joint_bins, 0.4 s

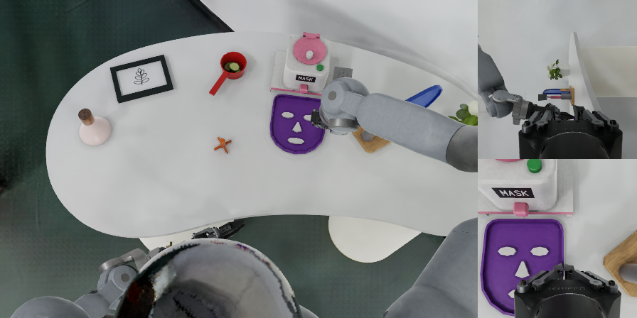R joints 19 54 -89 82 143 -22 46, 575 -221 17, 29 -4 -96, -11 -99 1, 4. L joints 95 -57 -6 -98 88 -24 -32, 291 -11 65, 49 -87 0, 0 0 -100, 31. Camera 2 -20 1143, 39 2 -92, 4 -100 0

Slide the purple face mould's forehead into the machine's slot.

127 136 129 110 128 119 122 0 128 128 128 128 128 128 128 81
